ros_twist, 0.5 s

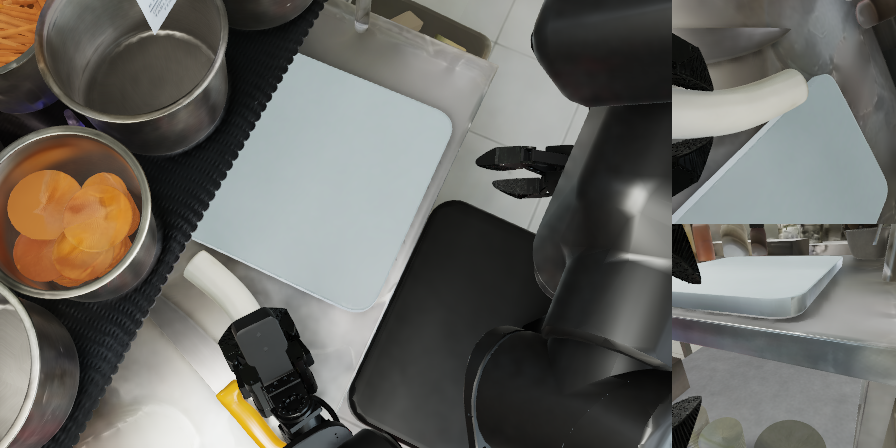R 112 -131 0, 84 28 -47, -44 -15 -88, 95. L 311 237 80, 58 -37 -72, -59 -80 -7, 40. Camera 150 294 1017, 12 -24 -96, -90 -44 0

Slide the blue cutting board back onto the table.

right_twist: {linear: {x: 0.000, y: 0.000, z: 0.000}, angular: {x: 0.00, y: 0.00, z: 0.00}}
right_gripper: {position: 0.094}
left_twist: {linear: {x: 0.028, y: -0.145, z: 0.001}, angular: {x: 0.02, y: -0.01, z: -0.02}}
left_gripper: {position: 0.000}
